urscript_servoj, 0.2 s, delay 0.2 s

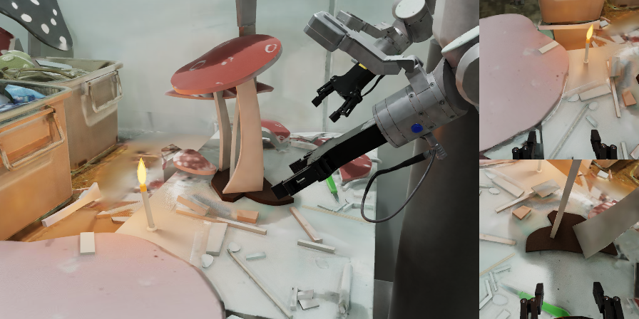R joints -51 29 -7 -122 -9 17 12, 235 -191 180, 64 33 -69, 62 -75 22, 63. L joints 59 19 1 -127 -13 14 6, 246 230 200, 79 -11 -61, -14 -99 0, 70. Camera 171 767 447, 24 -89 -38, -97 -26 0
servoj([-0.8910, 0.5125, -0.1177, -2.1267, -0.1567, 0.2888, 0.2068]) # right
rq_move(26) # right
servoj([1.0370, 0.3330, 0.0169, -2.2229, -0.2344, 0.2494, 0.0989]) # left
rq_move(0) # left

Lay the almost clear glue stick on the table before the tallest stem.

servoj([-0.6396, 0.7098, -0.3191, -2.0591, -0.3900, 0.3228, 0.4092]) # right
rq_move(60) # right
